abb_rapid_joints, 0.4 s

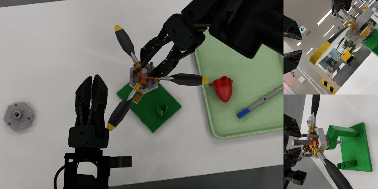R joints -83 -29 98 -70 135 -1 -70, 471 11 211, -33 64 -69, -89 -45 1, 24. L joints -5 50 -65 -117 -125 51 -38, 455 142 229, 99 -13 5, 13 73 -68, 24. Camera 151 55 1082, 28 -3 -96, -10 -99 0
T_ROB_R: MoveAbsJ [-82.9,-29.3,97.6,-70.3,134.6,-0.8,-70.2], vmax, fine, tool0;
T_ROB_R: g_MoveTo 23.6;
T_ROB_L: MoveAbsJ [-5.2,49.7,-65.5,-116.9,-124.8,51.1,-38.3], vmax, fine, tool0;
T_ROB_L: g_MoveTo 24.0;

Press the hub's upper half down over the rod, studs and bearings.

T_ROB_R: MoveAbsJ [-84.6,-31.7,96.5,-69.7,131.8,-2.5,-72.6], vmax, fine, tool0;
T_ROB_R: g_MoveTo 25.6;
T_ROB_L: MoveAbsJ [-5.2,63.7,-65.5,-125.5,-114.7,44.7,-40.0], vmax, fine, tool0;
T_ROB_L: g_MoveTo 25.3;
